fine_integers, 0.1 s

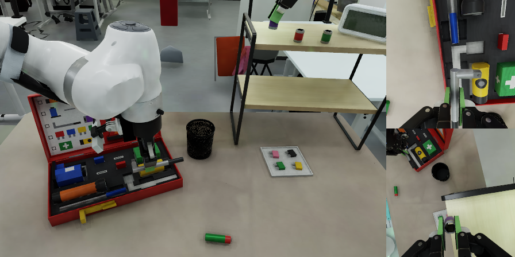R 585 -193 404, -2 38 -92, 99 -13 -8, 20. L 393 108 98, 4 -1 -100, 95 29 4, 12. Camera -83 26 582, 79 -4 -61, -2 -100 3
58479,-19261,40407,-21258,-18403,-3403,2023,39322,10783,9837,18408,24941,265,1204

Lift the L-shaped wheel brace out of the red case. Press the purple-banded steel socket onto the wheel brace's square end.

56963,-18998,39503,-21298,-17477,-3314,0,38463,8398,12788,19155,23757,768,0
